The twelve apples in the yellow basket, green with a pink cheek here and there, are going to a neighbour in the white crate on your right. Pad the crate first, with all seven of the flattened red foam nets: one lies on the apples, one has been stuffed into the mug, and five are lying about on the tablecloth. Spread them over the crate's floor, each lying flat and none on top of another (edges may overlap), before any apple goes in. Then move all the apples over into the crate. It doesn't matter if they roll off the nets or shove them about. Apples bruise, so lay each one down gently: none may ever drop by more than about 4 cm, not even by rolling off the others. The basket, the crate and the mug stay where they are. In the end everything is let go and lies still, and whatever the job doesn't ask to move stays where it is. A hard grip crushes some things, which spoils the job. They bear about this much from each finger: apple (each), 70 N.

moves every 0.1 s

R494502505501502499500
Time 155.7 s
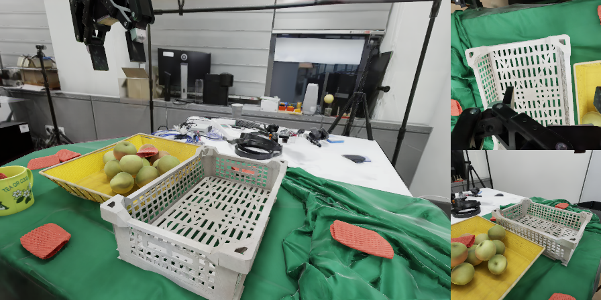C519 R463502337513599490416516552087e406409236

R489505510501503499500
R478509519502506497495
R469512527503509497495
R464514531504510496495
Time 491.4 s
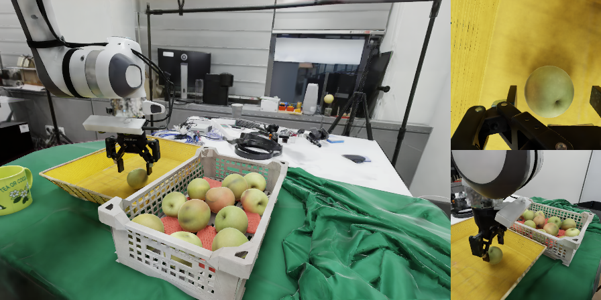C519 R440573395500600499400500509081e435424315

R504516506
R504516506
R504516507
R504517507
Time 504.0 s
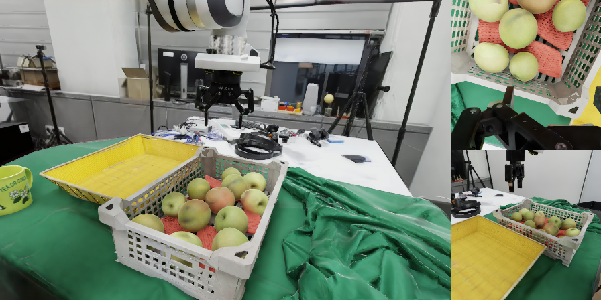C519 R502537395499600499400499507087e449419302

hold
hold
hold
hold
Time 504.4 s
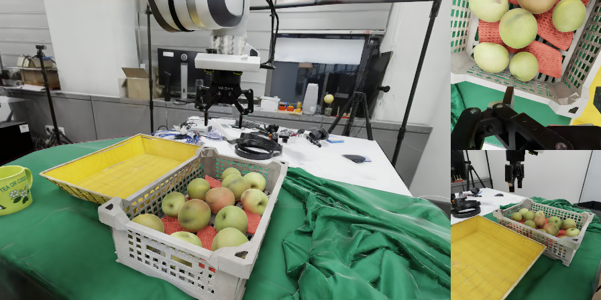C519 R502537395499600499400499507087e449419302

hold
hold
hold
hold
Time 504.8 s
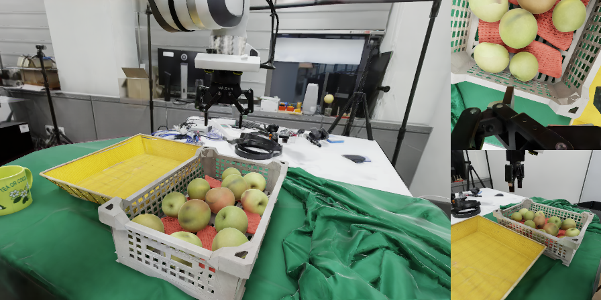C519 R502537395499600499400499507087e449419302

done
